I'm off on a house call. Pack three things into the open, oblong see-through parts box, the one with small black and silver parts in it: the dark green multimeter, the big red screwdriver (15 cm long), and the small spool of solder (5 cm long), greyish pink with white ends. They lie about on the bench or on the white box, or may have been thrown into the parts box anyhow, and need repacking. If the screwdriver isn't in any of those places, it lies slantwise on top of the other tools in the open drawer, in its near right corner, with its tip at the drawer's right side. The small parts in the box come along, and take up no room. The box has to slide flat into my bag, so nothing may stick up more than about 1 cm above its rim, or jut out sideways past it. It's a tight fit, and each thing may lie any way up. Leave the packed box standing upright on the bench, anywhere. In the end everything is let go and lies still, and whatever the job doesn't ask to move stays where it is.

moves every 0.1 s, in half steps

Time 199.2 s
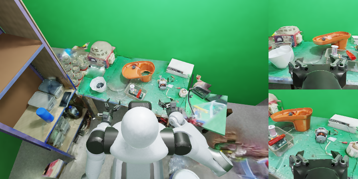C559 R565795409494554584599496509090e626757277 L457794408517529594598501482090e435772248

L522508520500514500500
L544518540498526502500
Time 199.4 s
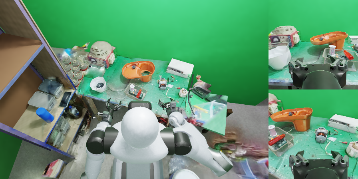C559 R565795409494554584599496509090e626757277 L460795411523529593597500476090e432773251

L532516537498522502500e439520558
L536516537498522502472e440516562
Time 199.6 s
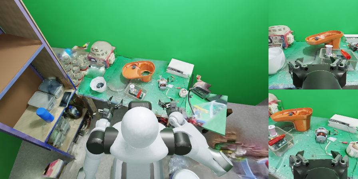C559 R565795409494554584599496509090e626757277 L463796414529529591595500470090e428775256

L544522542498528504472
L536514537498522502480
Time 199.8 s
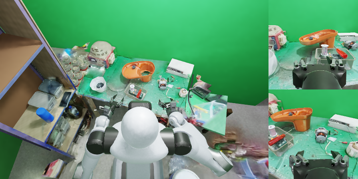C559 R565795409494554584599496509090e626757277 L468798419538530587591501459065e422777265

L531516535498520502495
L539518534498524500500
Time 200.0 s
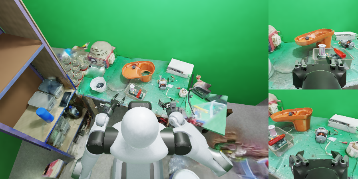C559 R565795409494554584599496509090e626757277 L472800422545531584588501452063e419778271

L532518537498522502500
L516510523500512502500
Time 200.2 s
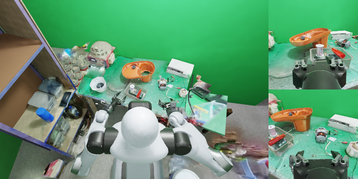C559 R565795409494554584599496509090e626757277 L474801426550532580584502446063e417780276

L516508517500510500500
L522510516498512500500
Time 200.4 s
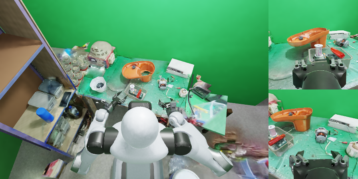C559 R565795409494554584599496509090e626757277 L476802427554532578582501443063e416780279

L516508521500510502500
L513506515500508500500
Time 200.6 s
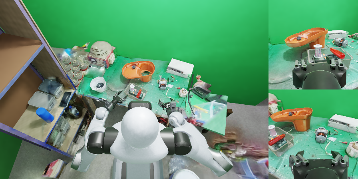C559 R565795409494554584599496509090e626757277 L478803429556532576580502441063e415781283

L511506511500508500500
L511504511500506500500
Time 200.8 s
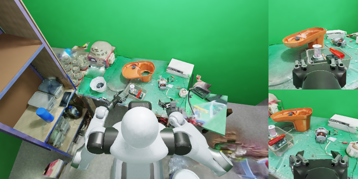C559 R565795409494554584599496509090e626757277 L479803430558532575579502439063e414781285

L511504511500506502500
L511506511498508500500
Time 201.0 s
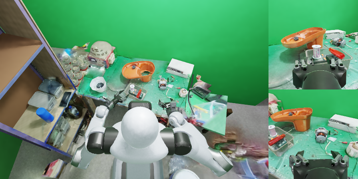C559 R565795409494554584599496509090e626757277 L480803431560532574577501437063e414781287

L507504509498506500500
L503504506
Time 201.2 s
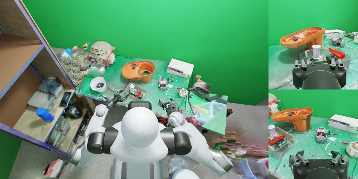C559 R565795409494554584599496509090e626757277 L481804432561533573576501436063e414781289

L502502502
hold
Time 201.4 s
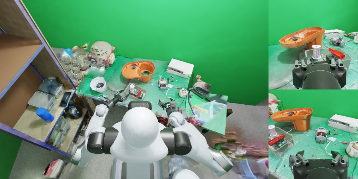C559 R565795409494554584599496509090e626757277 L481804432561533572576501435063e414781290

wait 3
L520504520
L536508539
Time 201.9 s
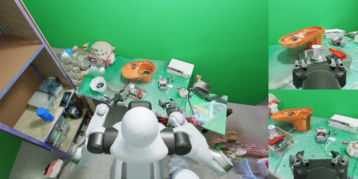C559 R565795409494554584599496509090e626757277 L483805435561533572576501435063e415782292

L540504542
L520504524
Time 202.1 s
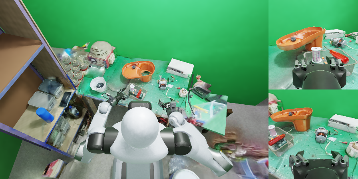C559 R565795409494554584599496509090e626757277 L486805438561533572576501435063e417784296

L516506521
L516510523
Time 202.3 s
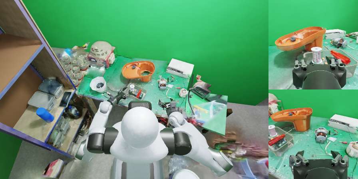C559 R565795409494554584599496509090e626757277 L488806440561533572576501435063e418784298

L518506522
L514506517
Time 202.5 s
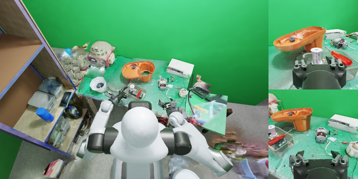C559 R565795409494554584599496509090e626757277 L490806442561533572576501435063e420785300

L511504515
L509504513
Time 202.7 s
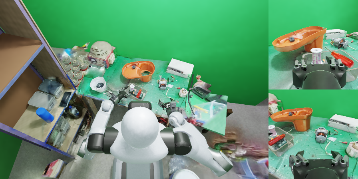C559 R565795409494554584599496509090e626757277 L491807443561533572576501435063e421785301

L509504513
L509504511
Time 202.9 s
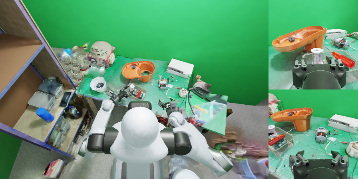C559 R565795409494554584599496509090e626757277 L492808444561533572576501435063e421786303

L511504511
L505502508
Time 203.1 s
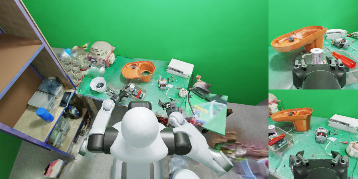C559 R565795409494554584599496509090e626757277 L493808445561533572576501435063e422786303

L502498504502500500460
L500498502502500500460
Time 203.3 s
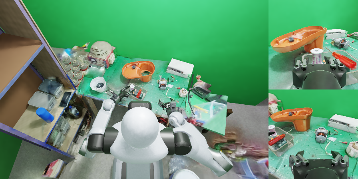C559 R565795409494554584599496509090e626757277 L493808445561533572576501435045e422786304

L500498502502500500460
L500500502500500500462
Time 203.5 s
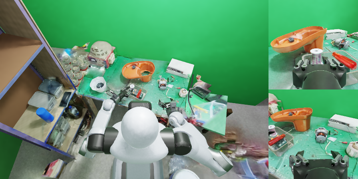C559 R565795409494554584599496509090e626757277 L493808445561533572576501435039e422786304

L500500502500500502462
L500500500500500500462
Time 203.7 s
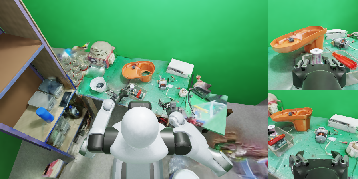C559 R565795409494554584599496509090e626757277 L493808446561533572576502435039e422786304

hold
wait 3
L492474501499506506490
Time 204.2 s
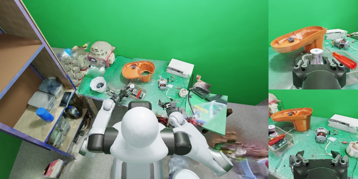C559 R565795409494554584599496509090e626757277 L493808445562534571575501434039e421786304

L486448503497514512490
Re528470523 L475446512500522520490
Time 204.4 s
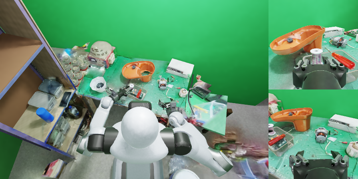C559 R565795409494554584600496509090e627756278 L491804445564538567571504430039e417783308

Re537460531 L471460515502528522490
L467484513498530524490
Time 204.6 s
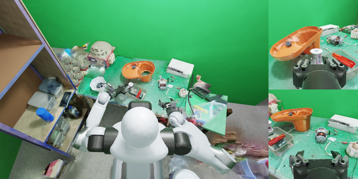C559 R565795409494554584599496510090e630753280 L488800446568544559562509422039e410779315

L465494513496528524490
Re529466525 L465496515496528524490
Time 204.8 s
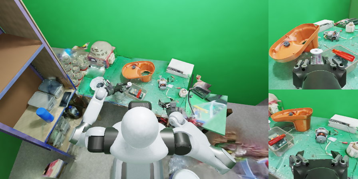C559 R565795409494554584599496510090e630752281 L485800447570551551552513416039e405774322

Re535456533 L465498515496528526490
L465498517498528526490
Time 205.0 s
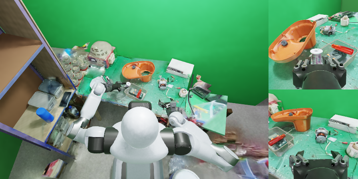C559 R565794409494554584599496510090e633749283 L482800448570558543542516410039e401768329

L467498515498528524490
R477502516490508503500 L467500515498526520490
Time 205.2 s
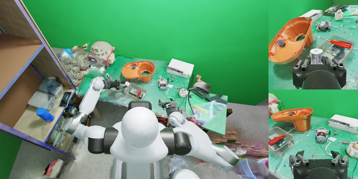C559 R565795409495556583600496508090e631752285 L479800449569564535530518406039e400763336

R453504531482516504500e446598591 L469500515498522520490
R441494538487514507500e445586604 L475500512498518516490
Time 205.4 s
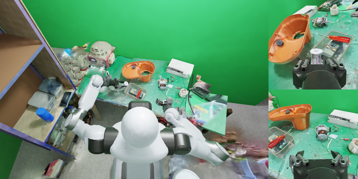C559 R560796412499561579600498503090e625763293 L476801450567569528522518404039e399760341

R443496539484514505460 L479498510498518516490
R443504539480516506460 L475502510498520518490
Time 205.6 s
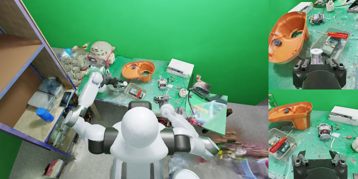C559 R554796416502566575600500497071e617771303 L474801450564573523514518403039e400756345

R445500537484514505460e436542610 L479498512499518514490
R451502537484516503460e444520614 L479498512497518514490
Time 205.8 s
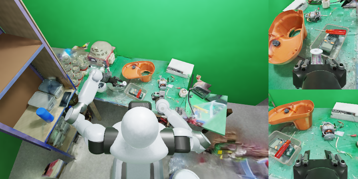C559 R548796419505571571600502492044e610775316 L472801451562577518506518402039e400753350

R447504539480518504460 L477502508496520518490e502450548
R451506533482514504463 L481498512497518514490e500448544
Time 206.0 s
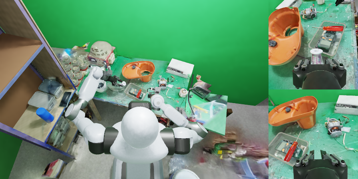C559 R539796422504576565599507486015e609768333 L471801452559580512497517401039e401749354

R480502540485516493479e550318688 L473500511498518516490
R467510537480518496494e502336667 L471504509498520518490
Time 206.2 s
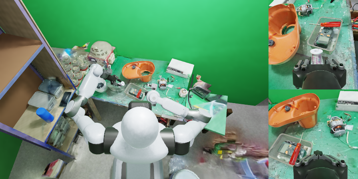C559 R534797425506580559598506481000e612753351 L468802452554584507489515402039e402745358

R482504542484518496500 L481500510500518516490
R478506540484520498500 L479500512498518516490e512450539
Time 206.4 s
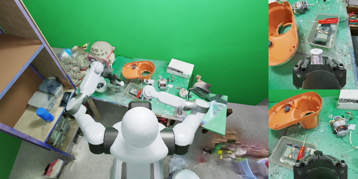C559 R529797429509584554597505476000e608743362 L466802453550587503482514403039e404742362

R471514535478522500500e445426579 L475500510498520516490e514442543
R477508538482520500500 L473500511498518516490
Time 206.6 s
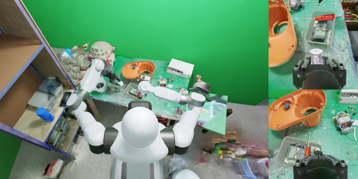C559 R523797432510587548596504471000e602737370 L464803454545589499474512404039e406737366

R482512540482522500500 L475502508498518516490
R475518534480524502500e440464546 L479502508498518516490
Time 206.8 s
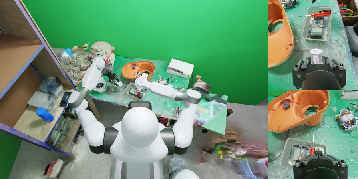C559 R518799435511591541594504466000e595734375 L462803454539592495466509406039e408734369

R481514536484522500500e445458539 L481498510497516514490e521452532
R502510524490516497500 L487498507499508510490e508454523
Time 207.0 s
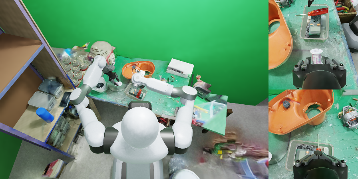C559 R514799438512592536592503461000e589731378 L461803455536593492461507408039e410730372

R508510517492514499500 L481498508501506510490
R503514516490514499500e480466518 L484500505499508508490
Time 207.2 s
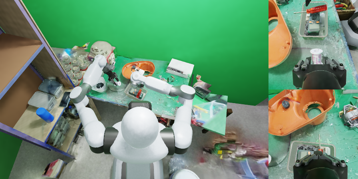C559 R511801439512594533591502459000e586730380 L459804455532594491459505409039e411728373

R501512516490514499500e476458520 L488498505499510508490
R512506519494512497500 L492498505499508506490e512466517
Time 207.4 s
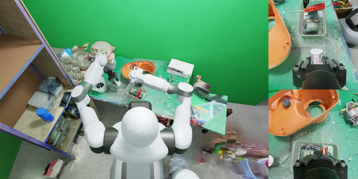C559 R509801440513595530590502457000e583727382 L459804456530595489455504411039e413726375

R513508515494512499500 L490498505499504506490e505462514
R513508511494510499500 L485498507501504508490
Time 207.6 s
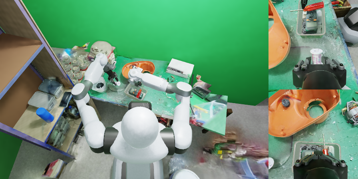C559 R508802441513595529590501455000e581726382 L458804456528595488454503411039e413723376

R513508511494510499500e491480507 L490498505501504506490
R513508509494510499500e489478507 L494498505500504504490
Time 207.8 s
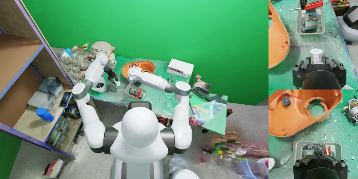C559 R507802442513596526589501454000e579725383 L457804456526596488452502412039e414722377

R515504513496512496500 L494498503500506504490e507472509
R517504508496510498500 L494496503e505468510
